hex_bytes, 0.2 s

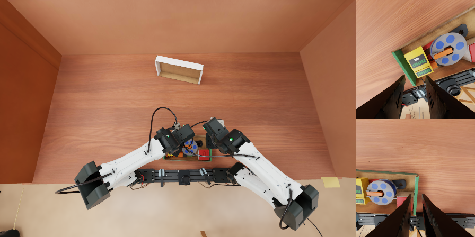R 169 768 130, -2 98 21, 100 1 2, 21. L -35 769 103, 0 99 11, 86 6 -50, 39. Camera 878, 0 95 30, 100 0 0

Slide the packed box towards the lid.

8047FF7F480A8047FAC797C478280980984F63BA8A
